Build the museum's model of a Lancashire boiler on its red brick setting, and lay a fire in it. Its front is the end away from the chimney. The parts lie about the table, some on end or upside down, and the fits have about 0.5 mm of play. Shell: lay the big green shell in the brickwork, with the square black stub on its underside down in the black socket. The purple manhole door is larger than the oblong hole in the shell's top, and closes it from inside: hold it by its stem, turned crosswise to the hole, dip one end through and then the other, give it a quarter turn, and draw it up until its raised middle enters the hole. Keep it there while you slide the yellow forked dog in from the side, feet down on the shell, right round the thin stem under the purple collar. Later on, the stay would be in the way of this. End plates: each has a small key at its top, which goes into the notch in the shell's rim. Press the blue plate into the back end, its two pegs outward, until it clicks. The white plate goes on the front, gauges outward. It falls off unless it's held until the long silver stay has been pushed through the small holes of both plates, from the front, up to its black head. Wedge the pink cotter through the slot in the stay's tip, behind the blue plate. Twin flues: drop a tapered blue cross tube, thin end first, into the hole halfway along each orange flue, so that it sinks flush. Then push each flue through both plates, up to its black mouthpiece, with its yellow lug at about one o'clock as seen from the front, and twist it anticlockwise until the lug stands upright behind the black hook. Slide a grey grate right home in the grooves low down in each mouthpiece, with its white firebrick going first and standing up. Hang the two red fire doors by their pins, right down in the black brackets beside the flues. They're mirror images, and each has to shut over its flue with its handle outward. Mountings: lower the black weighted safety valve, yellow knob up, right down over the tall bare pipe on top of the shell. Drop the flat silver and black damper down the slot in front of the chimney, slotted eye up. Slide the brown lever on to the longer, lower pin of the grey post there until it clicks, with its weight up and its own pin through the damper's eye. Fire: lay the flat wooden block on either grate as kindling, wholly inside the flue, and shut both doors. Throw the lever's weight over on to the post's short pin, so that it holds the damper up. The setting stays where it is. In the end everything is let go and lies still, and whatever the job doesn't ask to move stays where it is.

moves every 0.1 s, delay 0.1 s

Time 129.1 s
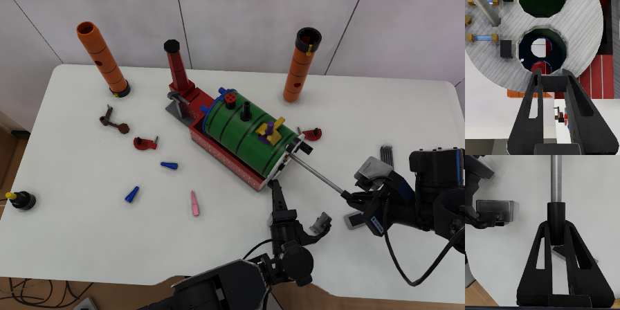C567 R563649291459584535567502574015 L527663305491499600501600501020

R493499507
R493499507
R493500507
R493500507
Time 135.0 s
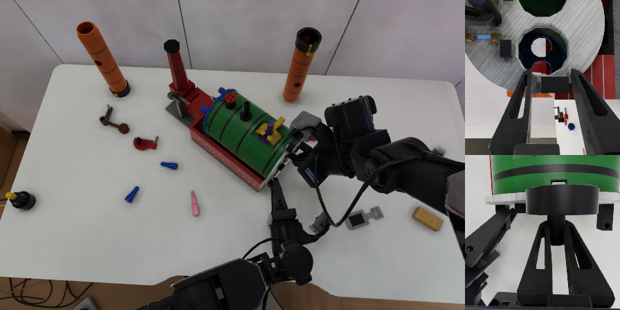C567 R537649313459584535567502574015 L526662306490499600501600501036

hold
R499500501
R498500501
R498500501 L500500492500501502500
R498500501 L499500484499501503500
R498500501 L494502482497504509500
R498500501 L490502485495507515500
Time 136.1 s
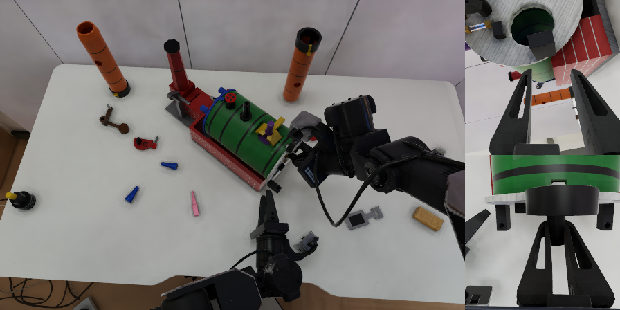C567 R537649313459585534567502574015 L521663298502507600475597494036

L480502494493506518500
L480502495492506517500
L481501495491506517500
L480501495491506517500
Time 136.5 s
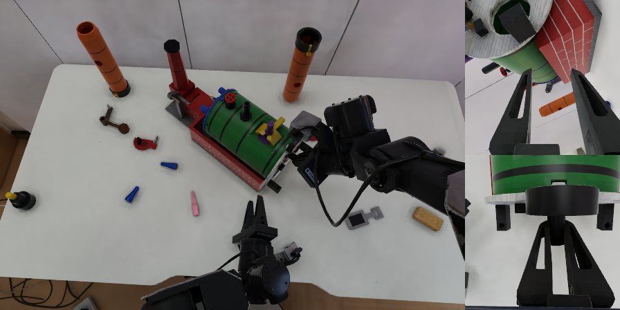C567 R537649313459585534567502574015 L515664296509516598455588490036

L480501494491506517500
R498500501 L479502494491505517500
L480501494491505516500
R498500501 L480501495490505515500
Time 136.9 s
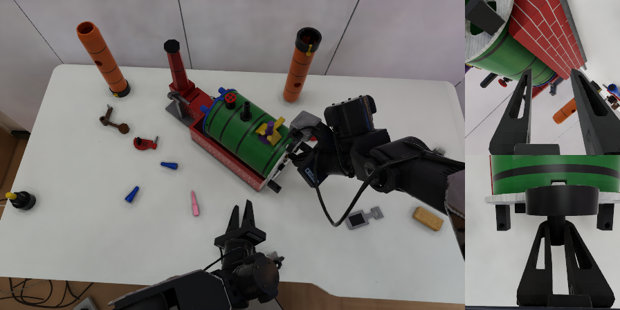C567 R537649313459585534567502574015 L507665293512532594431571484036

L480501495489505515500
L480501495489505516500
L480500494488504515500
L480501494488504514500
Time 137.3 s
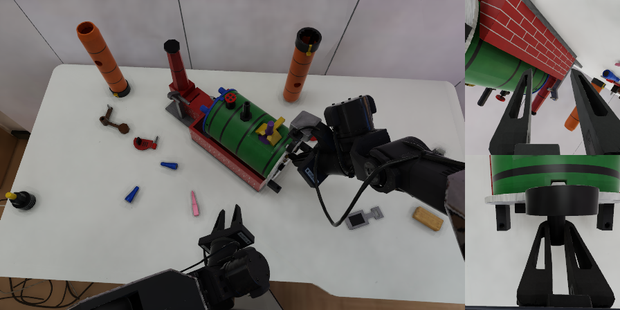C567 R537649313459585534567502574015 L500666290510549587416551481036

L480500495488504514500
R498500501 L481500495487503514500
L481500495487502513500
L482500495487502512500
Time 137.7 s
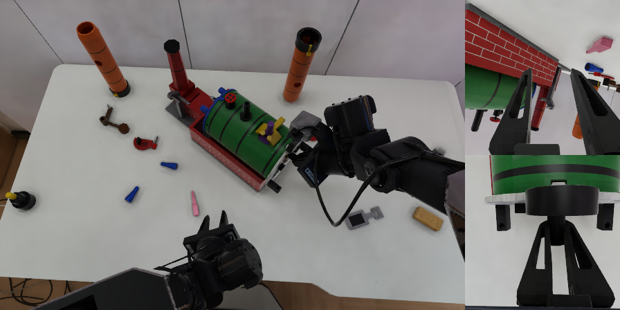C567 R537649313459585534567502574015 L492667287503565576406529479036

L481502496486502512500
R498500501 L483502497487501511500
R498500501 L488501499492500507500
L492503502495500504500
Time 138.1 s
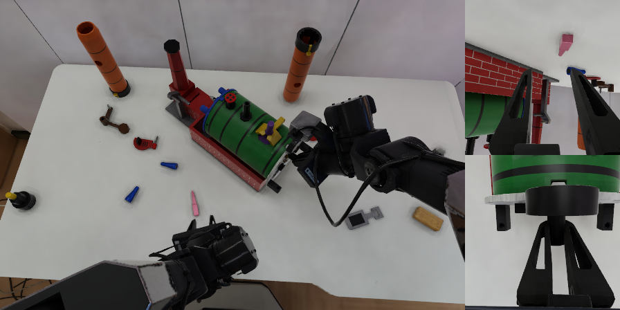C567 R537649313459585534567502574015 L485668285493577563403509478036

L493506502496500503500
L493507503496499503500
L493508502496500503500
L493508502496500503500
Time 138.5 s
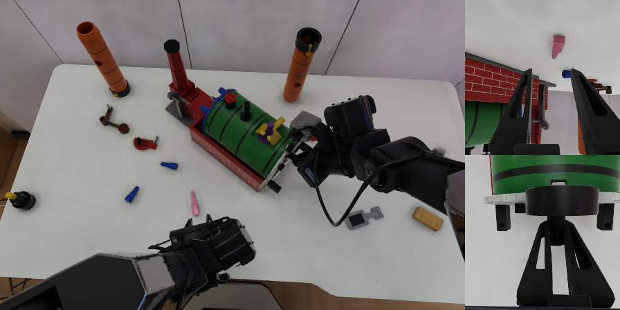C567 R537649313459585534567502574015 L483669286491580560402505478036

L493508502496500504500
L495507502497500503500
R498500501 L497505501
L497503500
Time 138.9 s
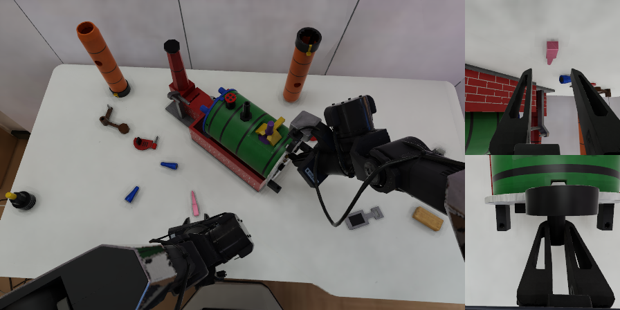C567 R537649313459585534567502574015 L481671287489582557402501478036

L498503500
R498500501 L498503500
L498503500
R498500501 L498502500
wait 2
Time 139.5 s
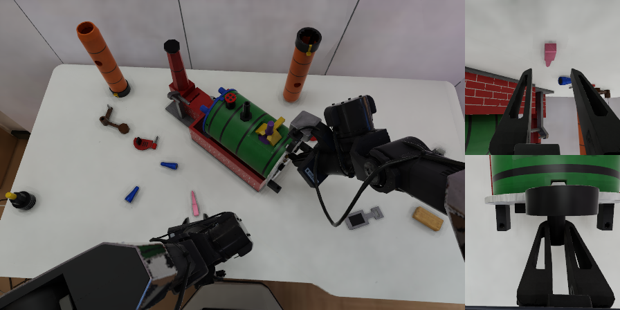C567 R537649313459585534567502574015 L481672287488582556402500478036

R498500501
L499507504
L498514508
L496518510
L495517510
L497513508
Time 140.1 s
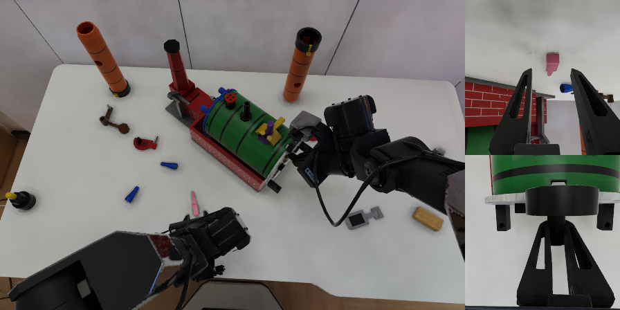C567 R537649313459585534567502574015 L481676290488582556402500479036

L497511507
L499506504
L499502501
L500500500500500500464
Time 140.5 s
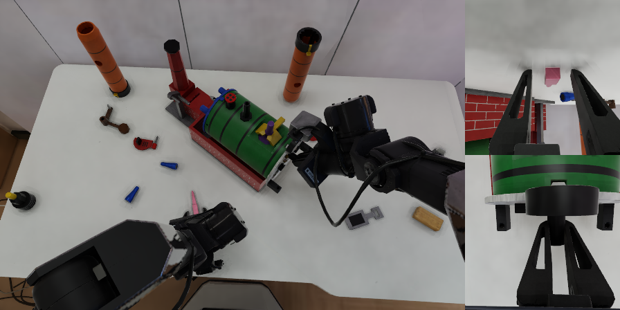C567 R537649313459585534567502574015 L480680292488582556402500478036

L500500500500500500464
L500500500500500500478
L500500500500500500490
L500500500500500500490
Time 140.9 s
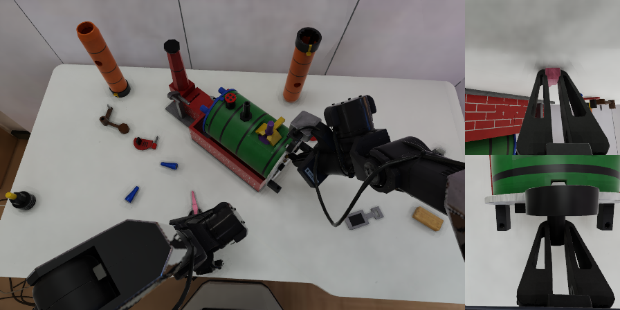C567 R537649313459585534567502574015 L480680292488582556402500478011

L500500500500500500490
L500487502500497498490
L500475505500495495490
L502470513502490490490
L503472518503486486490
L502478519502485485490
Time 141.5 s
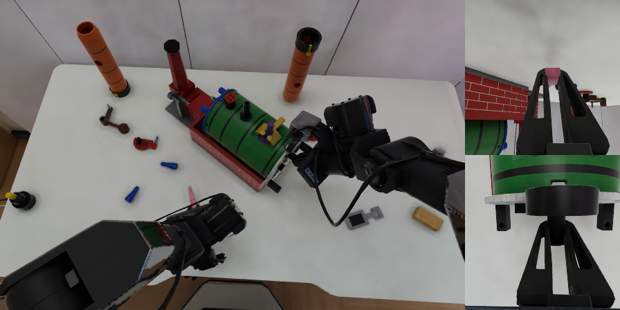C567 R537649313459585534567502574015 L479674294488583554404505471011

L501480519501486485490
L501480519502486486490
L501481519502485486490
L501481519501486485490
